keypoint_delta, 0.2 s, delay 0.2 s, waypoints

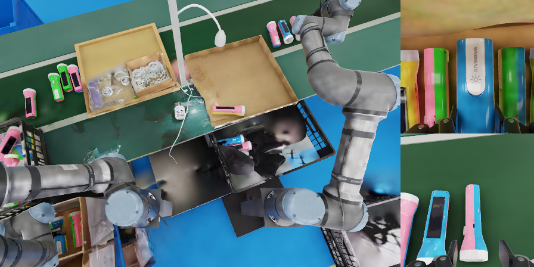R 589 824 965, -3 82 58, 99 -6 13, 51. L -663 1034 -110, 8 99 -12, -94 3 -34, 42. Camera 954, -1 94 35, 100 1 0

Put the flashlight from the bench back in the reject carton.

R500499500504500499495501498 L501518501537498513461501485
